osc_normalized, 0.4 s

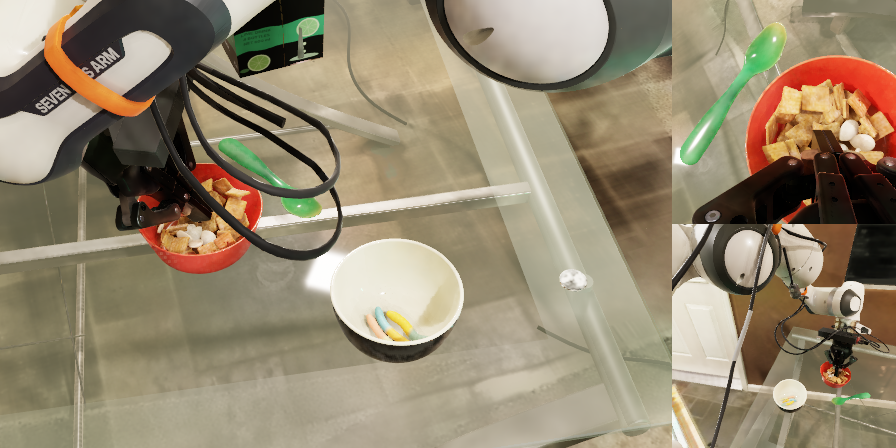R 600 -160 38, -43 -26 -86, -11 96 -24, 2. Camera 279 406 721, 21 -64 -74, -95 -31 0

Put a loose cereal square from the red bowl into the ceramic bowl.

[0.003, -0.001, 0.092, 0.000, 0.000, 0.000, 0.95]
